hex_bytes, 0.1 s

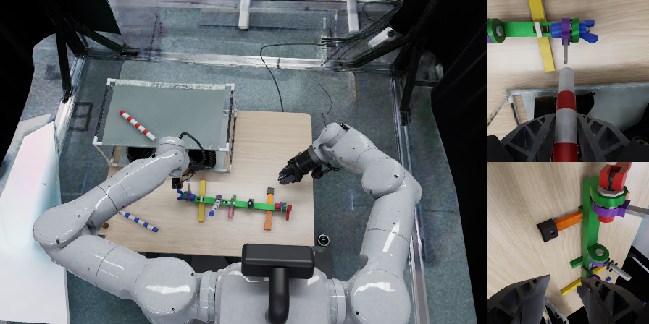R 129 1197 439, -66 70 -26, -20 -50 -84, 31. L -191 1135 451, 3 96 27, -99 -1 13, 16. Camera 1304, 0 92 38, 100 0 0

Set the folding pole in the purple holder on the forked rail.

80080080080080080098880C805818800800800FFF
